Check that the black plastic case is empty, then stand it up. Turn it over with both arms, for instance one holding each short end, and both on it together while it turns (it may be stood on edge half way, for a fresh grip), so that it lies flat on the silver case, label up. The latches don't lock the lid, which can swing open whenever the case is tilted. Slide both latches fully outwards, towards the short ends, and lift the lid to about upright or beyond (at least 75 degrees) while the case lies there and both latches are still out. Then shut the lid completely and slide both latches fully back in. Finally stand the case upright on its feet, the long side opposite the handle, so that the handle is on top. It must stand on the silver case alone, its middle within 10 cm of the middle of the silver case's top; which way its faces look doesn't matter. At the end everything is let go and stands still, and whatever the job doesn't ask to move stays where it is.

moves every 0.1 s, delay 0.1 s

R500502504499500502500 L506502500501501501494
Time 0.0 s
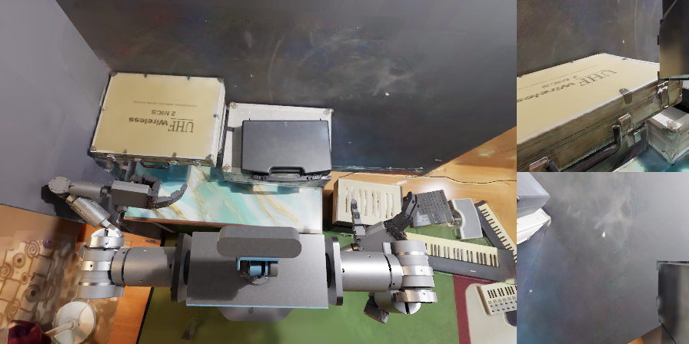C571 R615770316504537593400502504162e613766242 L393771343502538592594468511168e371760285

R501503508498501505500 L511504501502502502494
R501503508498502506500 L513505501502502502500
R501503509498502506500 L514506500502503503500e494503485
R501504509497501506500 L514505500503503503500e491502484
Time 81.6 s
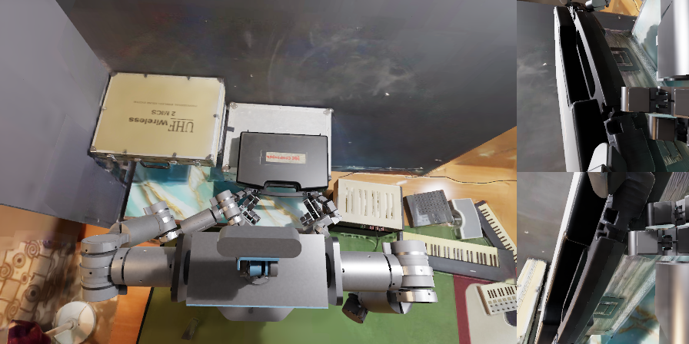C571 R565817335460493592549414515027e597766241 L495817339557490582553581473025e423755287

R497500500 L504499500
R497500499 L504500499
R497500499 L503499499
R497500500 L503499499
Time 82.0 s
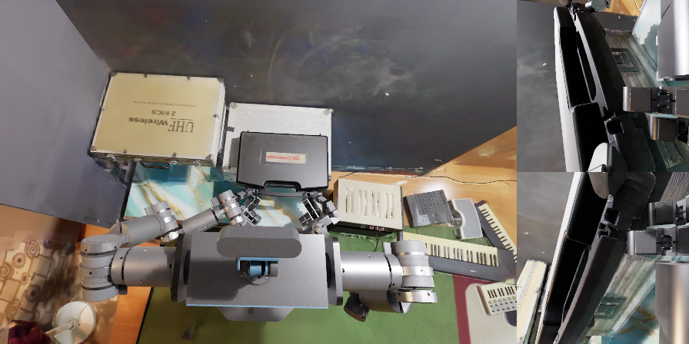C571 R564817335461493592549414514027e598766243 L496817338556491582553581473026e424754287

R498500500 L502500500
R498500500e505501505 L502499500
R497500500e505501506 L503499499
R498499500 L503499499
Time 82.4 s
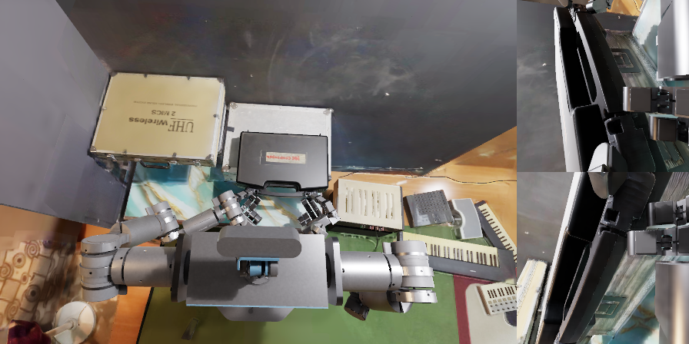C571 R563817335461493592549414514027e598766244 L497817338556491582553581473026e425754286

R498499499 L503499499
R497500500 L503500500
R497500500 L503500500
R498500499 L502499499
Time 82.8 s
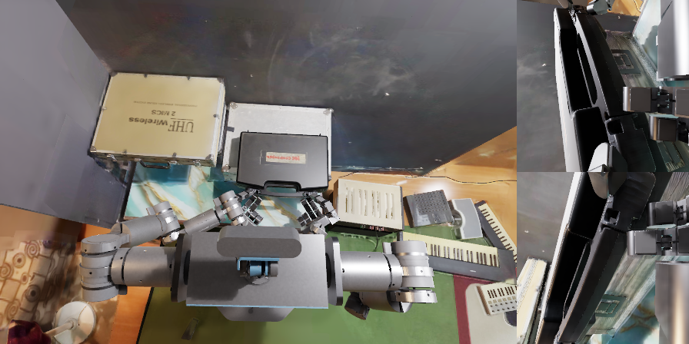C571 R562817335461493592549414514027e598766245 L498817338556491582553581473026e426754286

R498500499 L503499499
R497500500e504501505 L503500499
R498500500e504501505
hold
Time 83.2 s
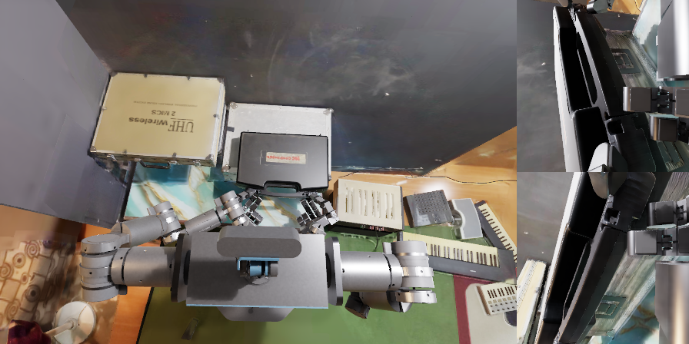C571 R562817335462493592548414514027e598766246 L498817338555491583553581474026e427753286

hold
hold
R499500498500500500511 L501499498500501500511
R499500497500500500511 L501499497500501500511
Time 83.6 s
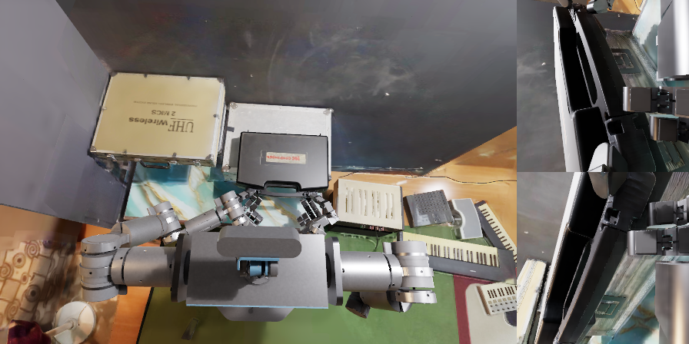C571 R562817335461493592548414514029e598766246 L498817338556491582553581473030e427753286

R500500494500500500523 L499500494500500500522
R501500491500500500518 L498501491500500500518
R502500488500500500531 L497501488500500500531
R502501486500500500525 L497501486500500500525
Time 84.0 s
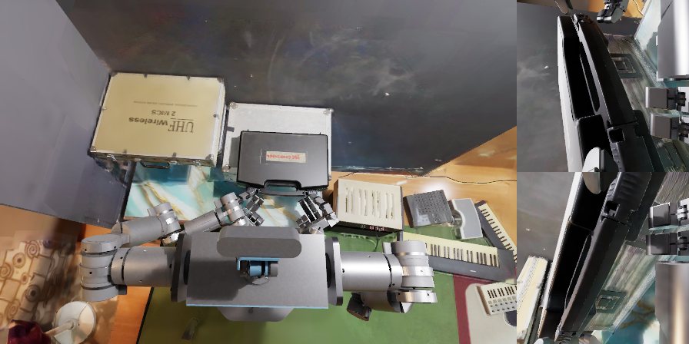C571 R561816332461493592548414514065e599766244 L499816335556490582553580473065e426754285

R501501489500500500507 L498501490500500500507
R507501495499498501504 L499498496500501499509
R512500499498497501500 L499495499499502499509
R516500500498497500500 L499495500
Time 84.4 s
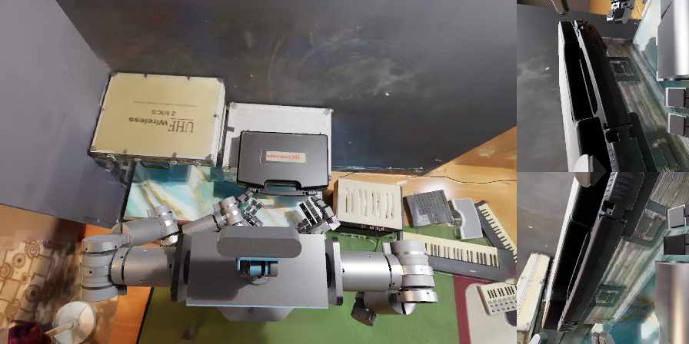C571 R562816329459493591549414516086e602766240 L498816332557490582553580472090e424756284

R515500500499497500500 L499495500499502500500
R515500499499497501500 L499494500499503499500
R515500499498497501500 L498494501
R515500500498497500500 L498495500499502500500
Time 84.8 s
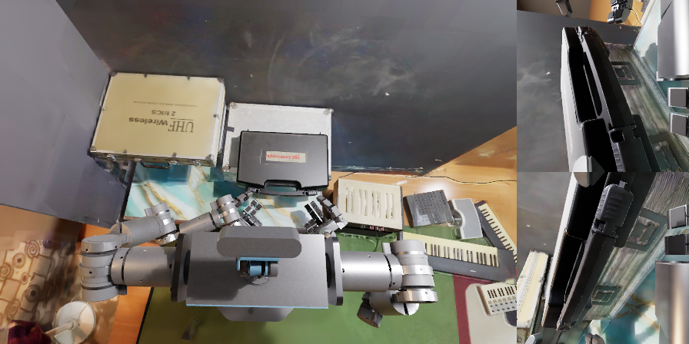C571 R569816328454495589549415520087e608765239 L498814331560491580553579469092e422756285

R510500500 L499497500
R510500500499498501504 L500497502500502499509
R513499501498496501500 L501496502500503498509
R515498502498496500500 L500496503499502498500
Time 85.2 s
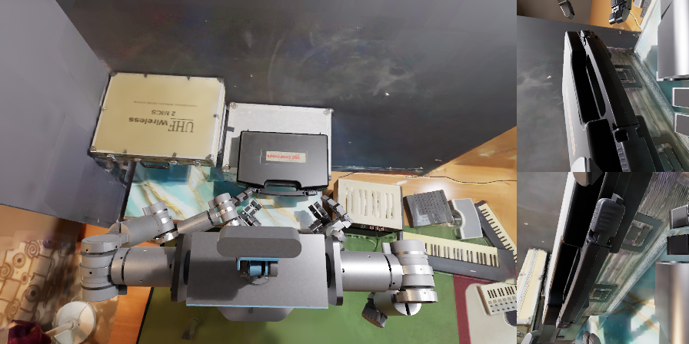C571 R573817328450497587549416525090e613765239 L497812331562491578552578467100e420756287

R515498502498496501500 L501496503499502499500
R514498501499496501500 L501496504500503499500
R515498501499496500500 L501496504500503498500
R510499501499497500500 L500497503
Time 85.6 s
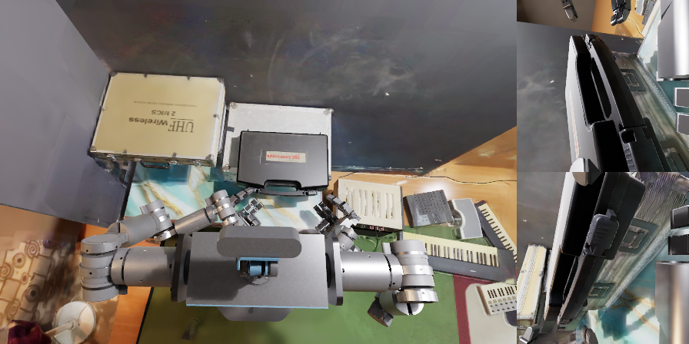C571 R579816328445498583548418530091e620764239 L498810333565491575553577464101e418756288

R509498504499496501504 L501497500499502498510
R510496507498493501500 L503497499499504497510
R512495508498493501500 L503498500500504498500
R512495509498493501500 L503498500500503498500
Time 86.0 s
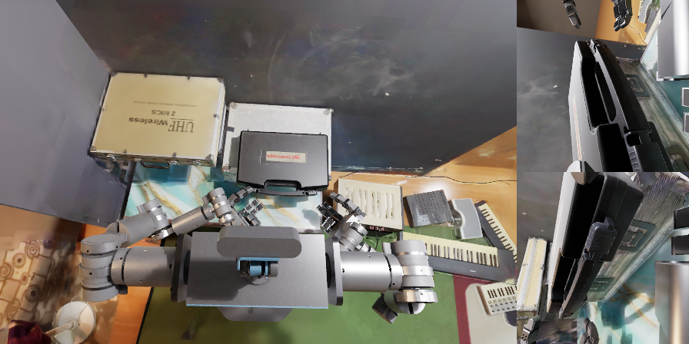C571 R583815330438500578546419536096e625763241 L499809333568489572553575461112e415756289

R509497507499495500500 L503498500500502498500
R507495508499495501504 L503498500500502497509
R507494509498493501500 L505497499501503496509
R509492512499492501500 L505496499501503497500
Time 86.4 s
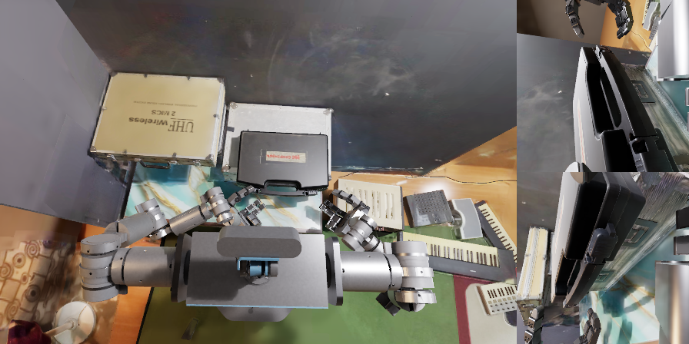C571 R587813333430501572544421543099e631762246 L500808333570486570555573459120e413757290

R508493511499492501500 L505497499501503497500
R506495508499496500500 L503498500501502498500
R505495507499496501505 L503497500501502498510
R505493509499493502505 L506495500502503496510
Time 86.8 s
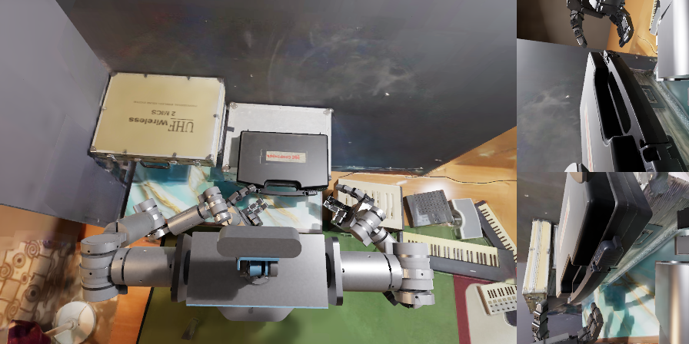C571 R589811337423501564540423549102e635761252 L502806333572482567557571458125e411757290

R507492511499492501500 L506496499502503496500
R507492512499492501500 L505496499502502496500
R505494508499495501500 L503497499502501498500
R505493508499495501500 L503496499502502498509
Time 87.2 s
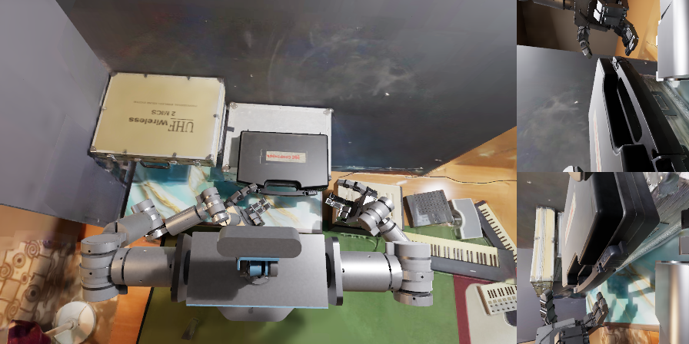C571 R591808341417500555536424555105e639758258 L505804333573475564559569458132e409758290

R505492509499493501500 L505494499503503496509
R507491512499493501500 L505494499503502496500
R506491511498492502500 L505494499502502497500
R505492509499495501500 L504495499502502497500
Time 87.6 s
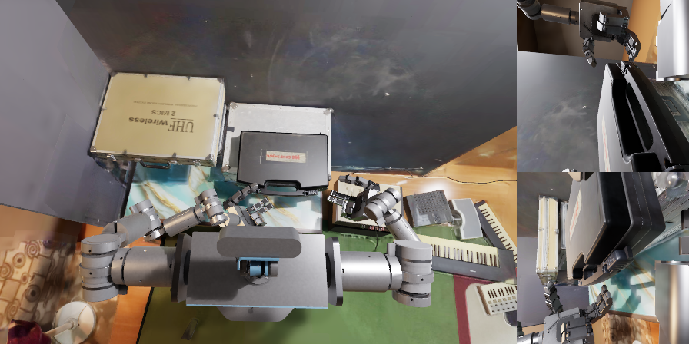C571 R593805344411499546532427560106e642756265 L507802333574469560561567459141e407758289

R507486514499491502508 L505491500504502495510
R509480519498484504508 L506486500507504493510
R512474524498484505507 L506483501508504492513
R511473523498485505505 L505483501507504493510
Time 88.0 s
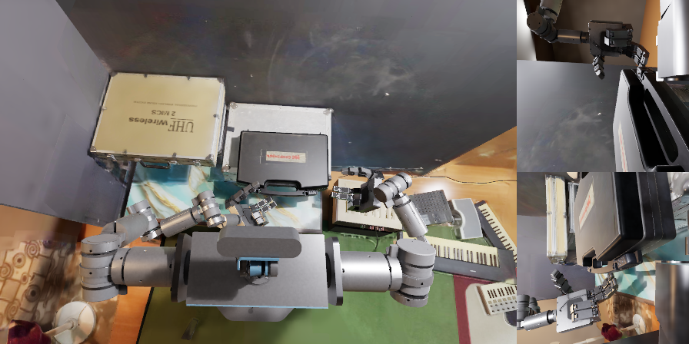C571 R596798350404496528523430568115e644751276 L509797333573458554566565461155e404759289

R507484514499493502500 L502491500504502496500
R503495506
hold
hold
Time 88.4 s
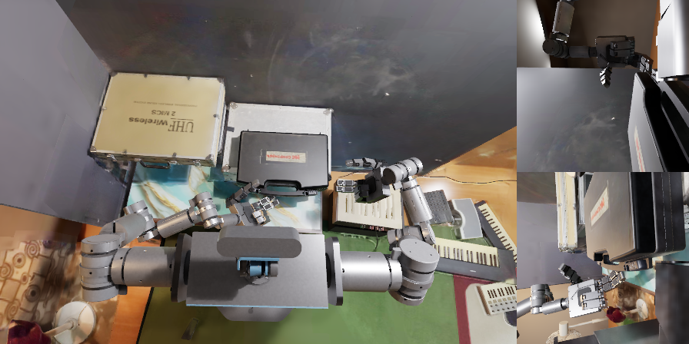C571 R599793355402493519519431570119e644746285 L510793333572452550568563463162e402759289

hold
R500501501 L500497505
R499501502 L500494510
R499500503 L500494512
R500500503 L500495510499500501500
R499500502 L500491505
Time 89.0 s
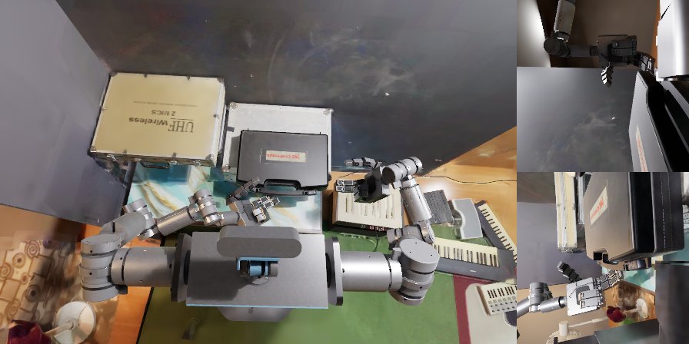C571 R599793356402493519519432571119e644746286 L510792336573452550567563462163e402758291

R498500501 L499487501501499500500
R497500500 L500486499
R497500500 L500486499
R497501500 L500486500
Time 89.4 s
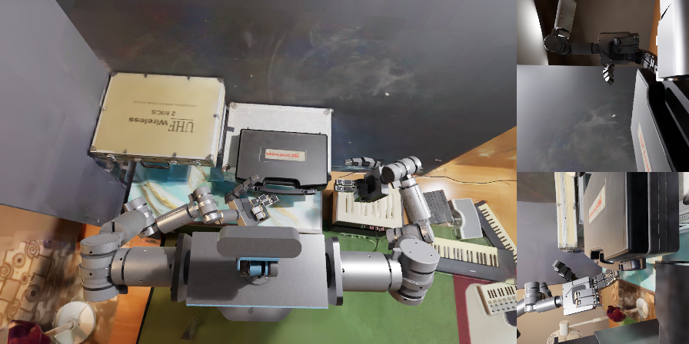C571 R598793356402493519519432571119e643746286 L509788336573453551567564463163e403757292

R497501500 L500485500500499499500
L500489500
R497500500 L500489501
R495500501 L500487502
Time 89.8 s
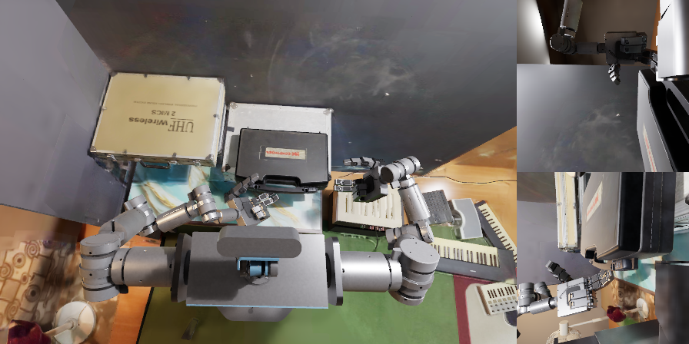C571 R597793356402493519519431570119e643746286 L509782336572453551568564463163e403756294

R494500501 L501486502
R495500500 L500485502501499500500
R495500500 L500485502
R495500500 L501486502500499499500
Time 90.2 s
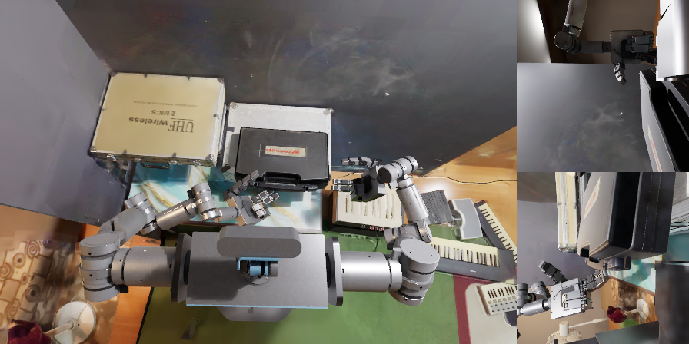C571 R595793356402493519519431570119e642746287 L509777337572453552568564464163e404755296

R494501500 L500485503
R494501501 L500486503
R494500501 L500486504
R495500500 L500486504501499500500e506499501
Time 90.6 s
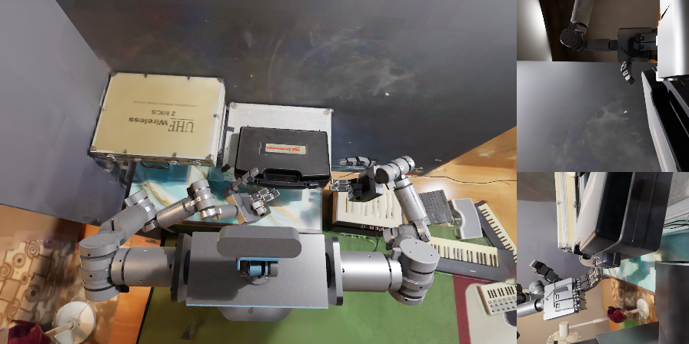C571 R593793356402493519519432570119e641747287 L509771338571453552569563465163e406753297

R495500500 L501487504e506499500
R491501500 L501494501
R487501500
R486500500
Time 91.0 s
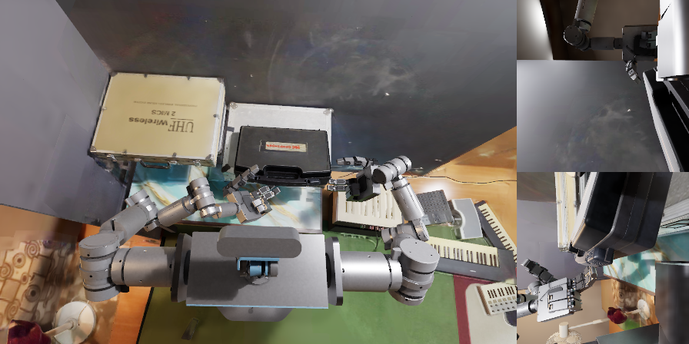C571 R589793357402493519519431570119e640748288 L509767339570452553569564466163e408753298

R486500500
R486500501
R486500501
R486501500
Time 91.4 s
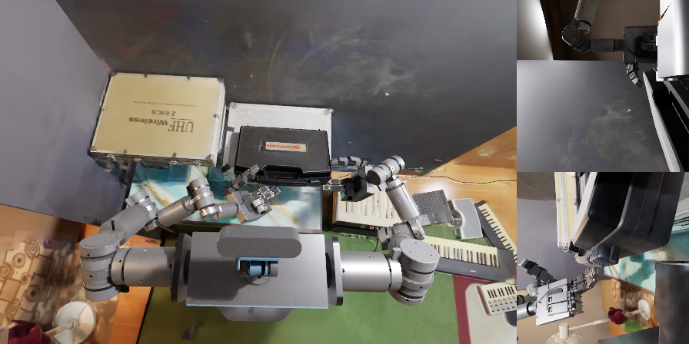C571 R583793357402493519519432571119e637749288 L509767339570452553569564466163e408753298

R491504498502500500475
R495506497504501500475
R498507496504502500472
R500508495504503500478
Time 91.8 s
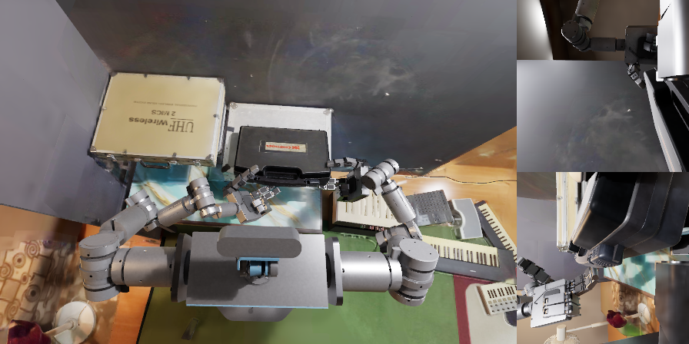C571 R580795356402492520519429568093e636751286 L509767339570452553569564466164e408753298

R501507495503502500477
R501505496502501500483
R493491495495506500488 L491485504500499499500
R485478492487510501490 L481470508
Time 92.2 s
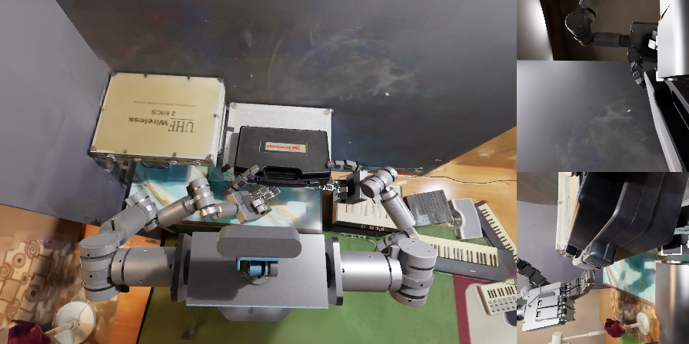C571 R579796355404492525523427565077e636753283 L509766339570452553569563465164e407752299

R480473493486510502490 L478465513502498499500
R480474496487510503490e476498522 L479466516503498499500
R481475499487510504490e475496522 L481467518503499498500
R480475502487511505490 L482468521503499498500
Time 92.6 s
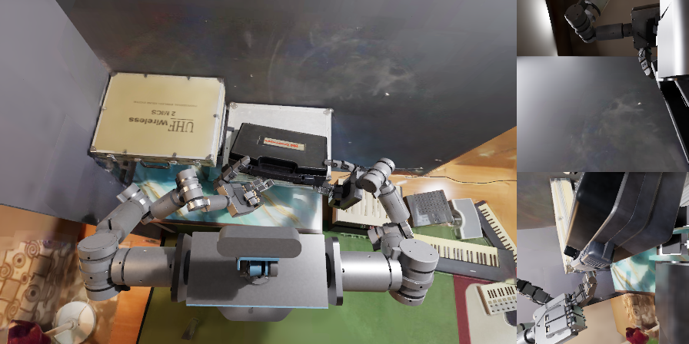C571 R572786352409496541536443574076e628752291 L500752344568450553571563468164e404748304

R482476504487511505490 L484470524
R483477505487510505490 L487470525502498499500
R484477508486510506490 L488470530503500499500
R485478509487510506490 L490473531504504500500
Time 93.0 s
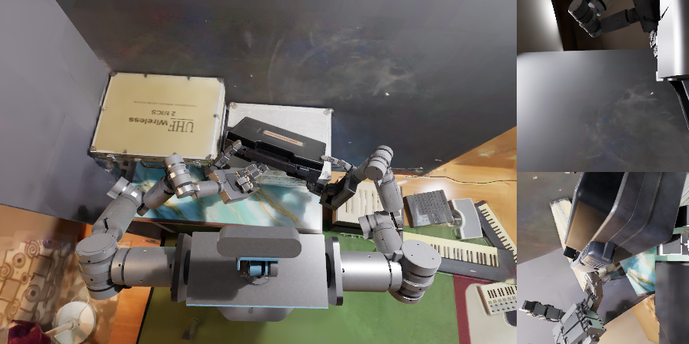C571 R565776353418500557553462576075e620748300 L494739355567447552572563471164e401742310

R489484507491508504490 L492481525503502500500
R493490505495504503490 L494489516501501500500
R495493504496503503490 L497492512
R495493505496504502490 L497492512501501500500
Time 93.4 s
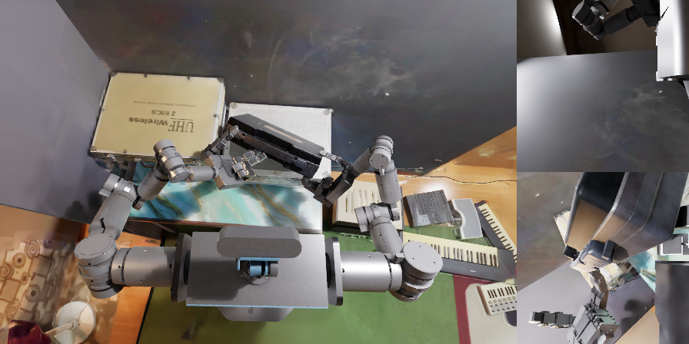C571 R561770356424503565563476574075e616744305 L492732365569445547571564470164e398737314

R495493505496504502490 L497492512
R495492504495504502490 L497492512502501500500
R497496502497502501490 L499495507
R498497503498502502490 L499496507
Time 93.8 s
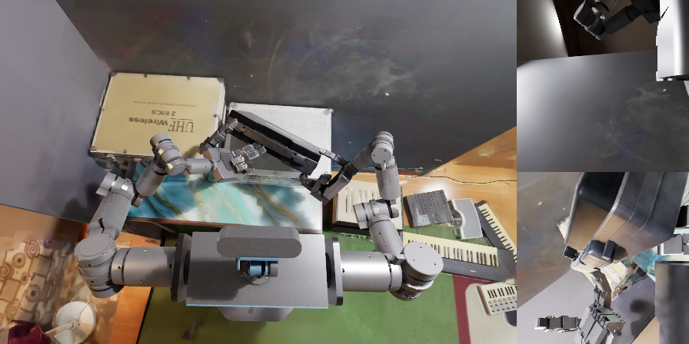C571 R559768358427505569567482572075e615742307 L491729368570444545571564470164e397735316

R497495505496504502490 L499494511501501500500
R496494505496504502490 L499493513
R496494505496504503490 L499494513501501500500
R496495505495504503490 L499494512501502500500
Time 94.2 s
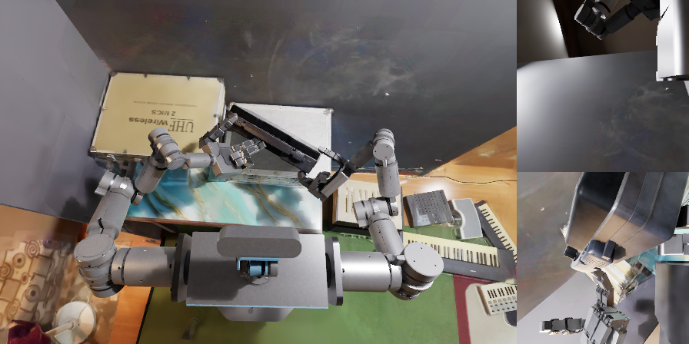C571 R558766359431506572571488569075e614740309 L491727373571444543570565470164e397733317

R496494505496503502490 L498494512
R497495505496504502490 L500494512501501499500e505499501
R498496505496504503490 L501494513502502499500e506500501
R497496505496504504490 L501495513
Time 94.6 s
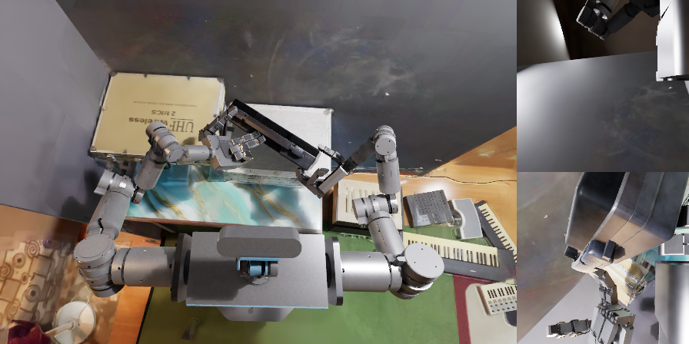C571 R556763361435509575575495566075e613738310 L491724378571443540569565469164e398731318

R497496505496505504490e495499502 L501495513501501500500
R497496505496505503490 L502494513
R498497504497503502490 L501496510501501500500
R498498504497503503490 L502497510
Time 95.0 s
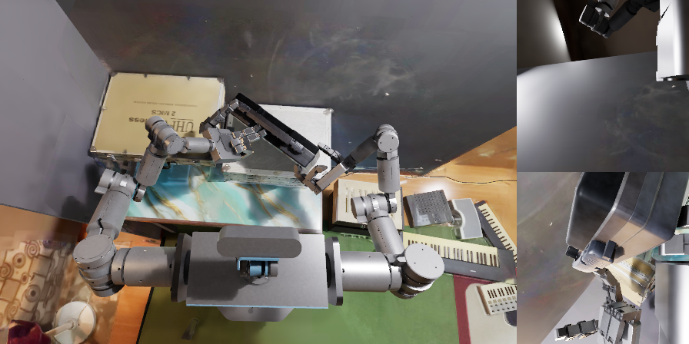C571 R555762363439510579579503561075e612738311 L492722383572442538569566469164e400729319

R498498504496504504490 L503496512501502500500
R498498504495504504490 L504496513502502500500
R499498505495505504490 L504496513502502500500e512498501
R499498505496505504490 L504496513e514498500
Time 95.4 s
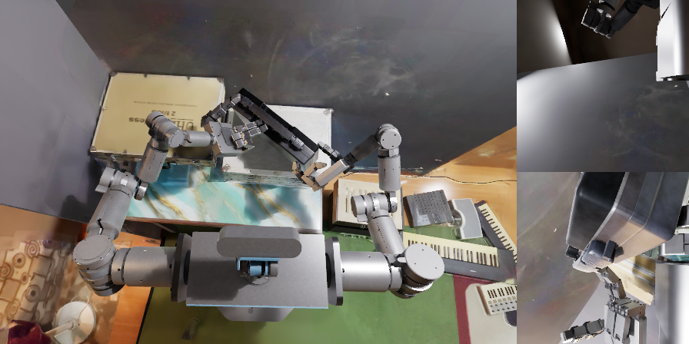C571 R555761365444512582583511555075e612738311 L493721388574441534568567469164e402727320

R498499504496504504490 L505497512501502499500
R499500504497504505490 L505498510
R499500503497504504490 L504499509501501500500
R499500503497504503490 L505498508501502500500
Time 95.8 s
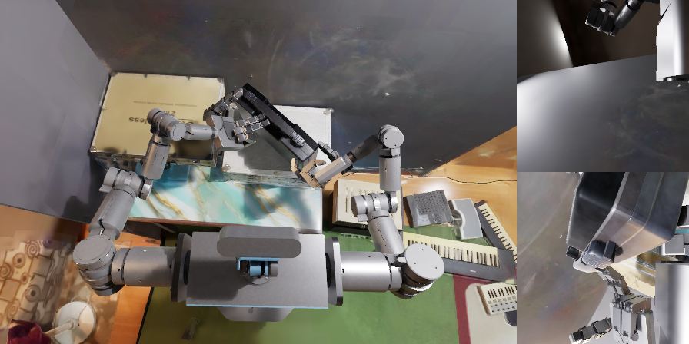C571 R554761367448513585585519549074e612738311 L495720393574441531567567468164e406726320

R499500503498503503490 L504498508501502500500
R499500502498502503490 L503498507e511498499
R500500502497502503490 L503499506501501500500e511500499
L502500503
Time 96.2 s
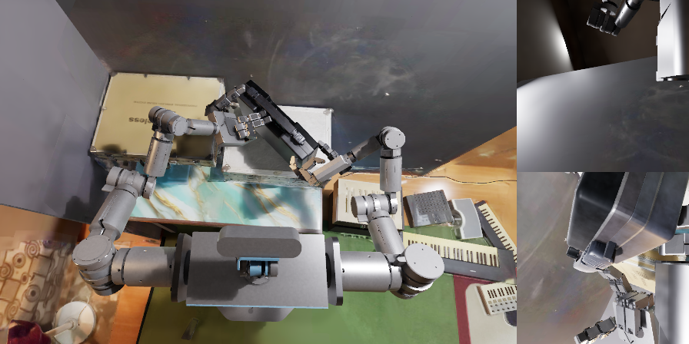C571 R554761368452514587586525544074e612739310 L497720396575440528566568468164e409724320

R500500501499502501490 L502500503
R499501501499502502490 L503500504
R499501502499502502490 L503499504501501500500
R500501502499502502490 L503499504
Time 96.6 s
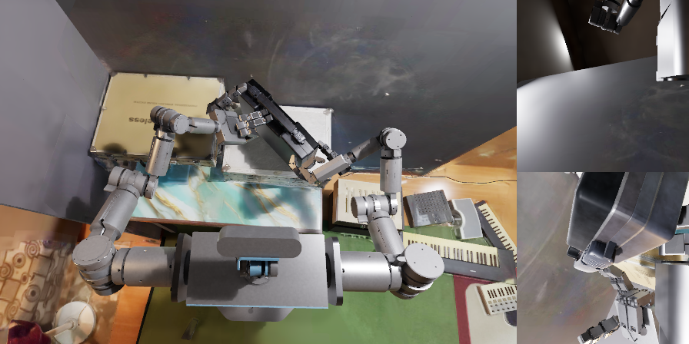C571 R554761368454514587587528542074e613740309 L498720398575440527566568468164e411724320

R500500501499502502490 L502500504e509500499
R500500501 L502500503e509501498
R499501501499501501490e506499499 L502500503500501500500
R500501501498501502490e506500499 L502499502
